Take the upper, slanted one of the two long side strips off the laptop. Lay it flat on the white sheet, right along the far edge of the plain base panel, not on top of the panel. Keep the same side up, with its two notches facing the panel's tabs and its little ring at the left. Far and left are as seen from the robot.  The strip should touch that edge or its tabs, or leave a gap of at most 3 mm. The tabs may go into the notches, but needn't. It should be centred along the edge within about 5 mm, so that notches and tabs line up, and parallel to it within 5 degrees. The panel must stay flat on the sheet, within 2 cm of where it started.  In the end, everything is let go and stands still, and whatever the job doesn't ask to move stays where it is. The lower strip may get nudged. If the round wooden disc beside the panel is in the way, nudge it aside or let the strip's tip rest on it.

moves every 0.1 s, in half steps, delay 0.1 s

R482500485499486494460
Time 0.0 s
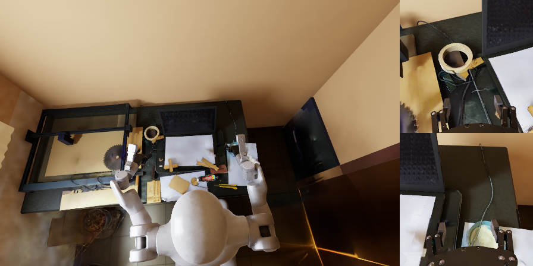C566 R548780359483557580598501520072e582771235 L414782347519558579598496480071e433775230

R465500469498472486460
R460502463497466481465
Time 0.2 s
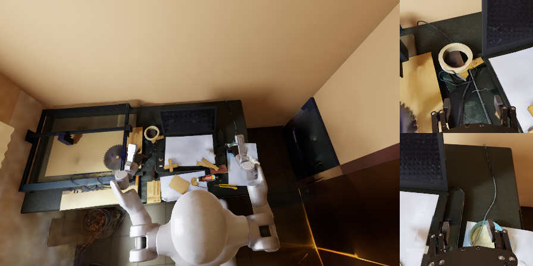C566 R545779357479558579596499526051e585770235 L414782347519558579598496480071e433775230

R462504463497466481484
R464502463497466481494e583448523
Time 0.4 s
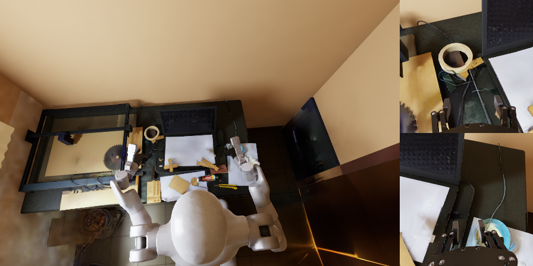C566 R541780353473560575592494538029e592766236 L414782347519558579598496480071e433775230

R462502463500464480500e582444531
R465500466500464478500
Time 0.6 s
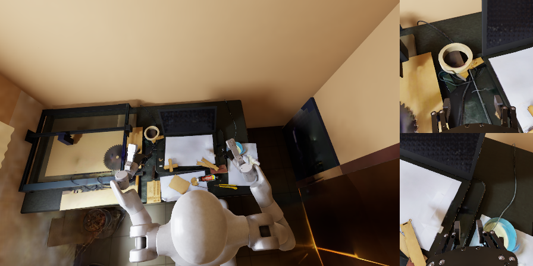C566 R536780349467563571586489549026e599762239 L414782347519558579598496480071e433775230

R463502465499466482500
R463500467499466482500
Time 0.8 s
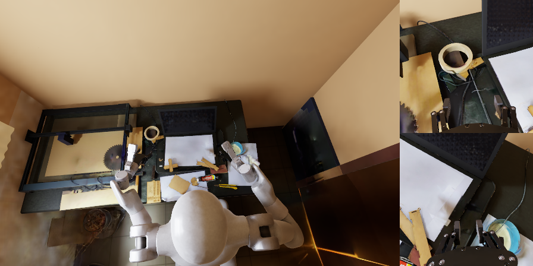C566 R532781345463566566578484560026e605757242 L414782347519558579598496480071e433775230

R461502465499466482500e548442549
R463500467499466482500e543442554
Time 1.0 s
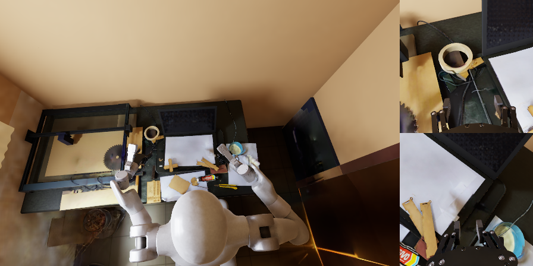C566 R528782341459569560569481569026e610752246 L414782347519558579598496480071e433775230

R465502467500466480500
R463500469501466482500
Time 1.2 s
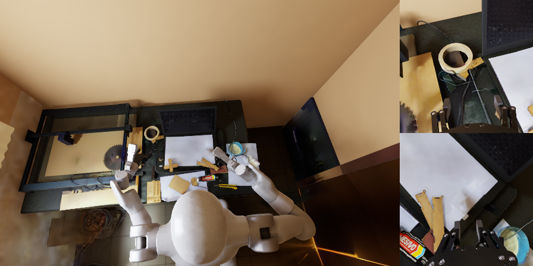C566 R524782337456572554559477578026e613747251 L414782347519558579598496480071e433775230

R461500469501466482500
R462500471501466482500
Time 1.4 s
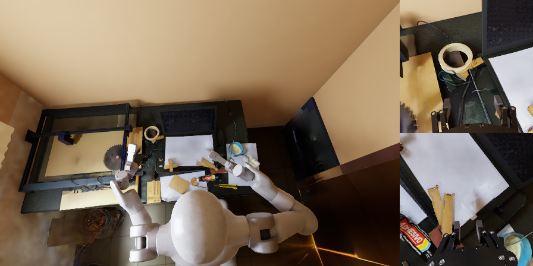C566 R520783333455575548547475584026e615744256 L414782347519558579598496480071e433775230

R460500471501464484500e501464561
R462500473501466484500e495466562
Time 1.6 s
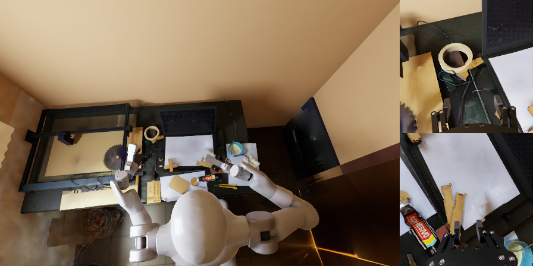C566 R515784329453578541534473590026e615741262 L414782347519558579598496480071e433775230

R466502476501466482500
R462502475501466482500
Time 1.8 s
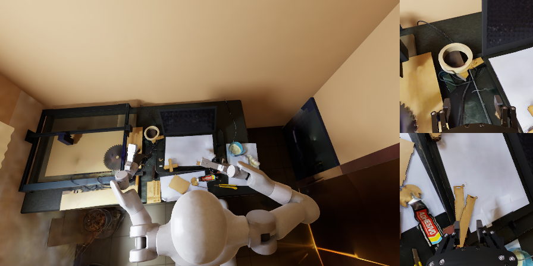C566 R512785325454581535521472594026e614738268 L414782347519558579598496480071e433775230

R458502472501466484500
R456502472501466484500
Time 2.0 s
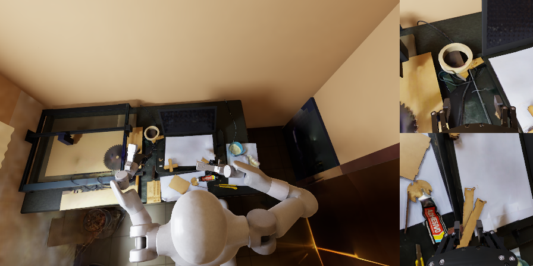C566 R508786322455585529508472596026e612735274 L414782347519558579598496480071e433775230

R456504472501466484500
R456506472501466484500
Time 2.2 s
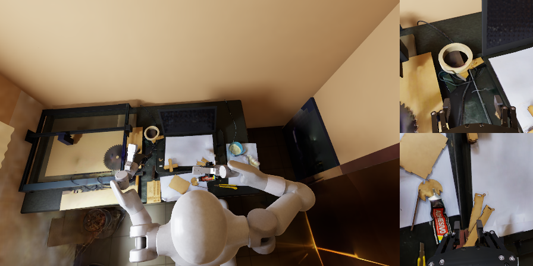C566 R505787318457587523494472596026e609734280 L414782347519558579598496480071e433775230

R454508472499466484500
R454508472499464484500
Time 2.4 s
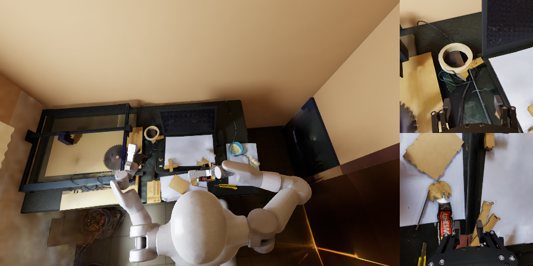C566 R501789315460590517481474595026e605732286 L414782347519558579598496480071e433775230

R454508472500464486500
R456510472501466484500
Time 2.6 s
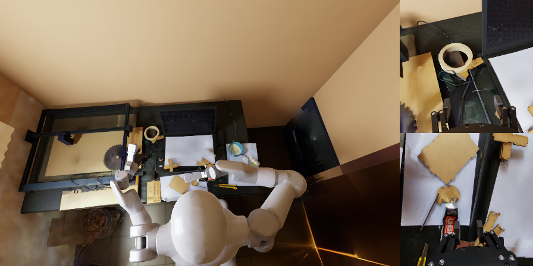C566 R496790311464593511468476592026e599730293 L414782347519558579598496480071e433775230

R456512472499466484500
R454512472499464484500
